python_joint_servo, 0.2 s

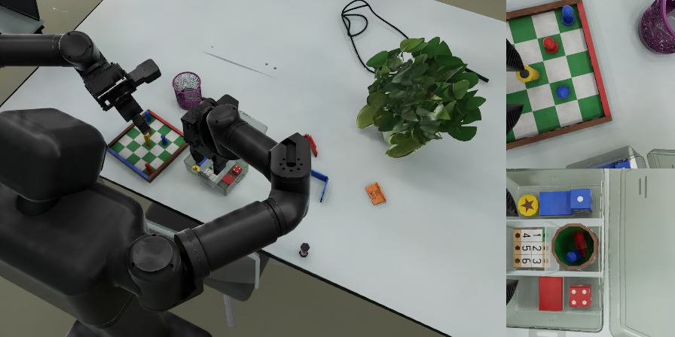R joints 94 -146 -79 -101 -168 11 -74, 410 -69 73, 0 0 -100, -19 -98 0, 56. L joints -94 50 -98 -107 144 55 57, 416 145 124, 18 -12 -98, -46 -89 2, 30. Camera -166 -492 1236, 46 23 -86, 44 -90 0
right.servo_j([1.632, -2.544, -1.374, -1.770, -2.935, 0.184, -1.296])
right.gripper.move(0.056)
left.servo_j([-1.639, 0.876, -1.703, -1.868, 2.510, 0.962, 0.999])
left.gripper.move(0.030)

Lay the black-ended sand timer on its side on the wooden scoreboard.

right.servo_j([1.617, -2.437, -1.369, -1.886, -2.898, 0.168, -1.298])
left.gripper.move(0.029)
